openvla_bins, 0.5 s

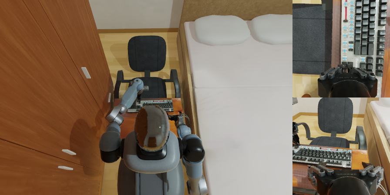R 234 125 1494, -13 -42 90, 99 -14 8, 104. L -64 27 1654, 2 45 89, 4 89 -45, 14. Camera 1526, -1 -46 -89

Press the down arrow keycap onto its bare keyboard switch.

128 128 128 128 128 128 255 128 131 132 128 128 129 22
